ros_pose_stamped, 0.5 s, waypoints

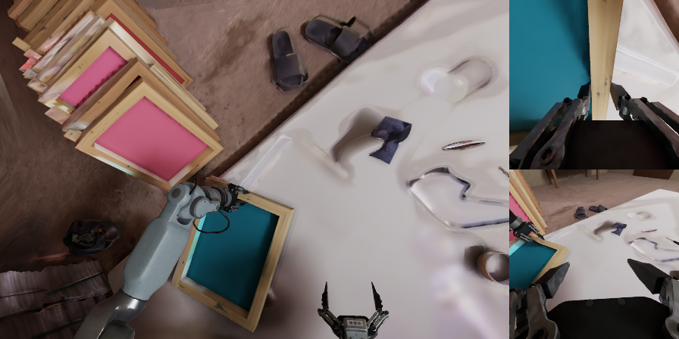R 308 -219 223, 82 9 -57, 12 -99 0, 101. L 518 120 44, 11 -22 -97, 93 -31 18, 32. Camera 450 -213 951, 17 32 -93, 5 -95 -31
right_pose: {position: {x: 0.3077, y: -0.2186, z: 0.2230}, orientation: {x: -0.885, y: -0.052, z: -0.462, w: 0.026}}
right_gripper: {position: 0.1014}
left_pose: {position: {x: 0.5181, y: 0.1203, z: 0.0441}, orientation: {x: 0.808, y: 0.576, z: -0.017, w: 0.121}}
left_gripper: {position: 0.0320}

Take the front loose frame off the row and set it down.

left_pose: {position: {x: 0.5119, y: 0.1216, z: 0.0301}, orientation: {x: 0.809, y: 0.578, z: -0.030, w: 0.104}}
left_gripper: {position: 0.0000}
